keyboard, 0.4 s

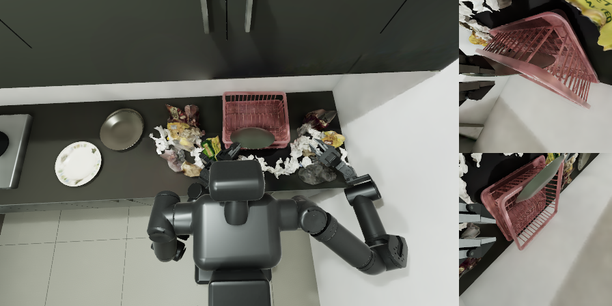R 400 1028 374, -51 34 79, 64 -46 61, 22. L 35 1085 382, 63 12 77, -27 -89 36, 12. Camera 1238, 0 95 30, 100 0 0

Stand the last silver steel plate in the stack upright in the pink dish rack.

R> x1 L> w1 x12
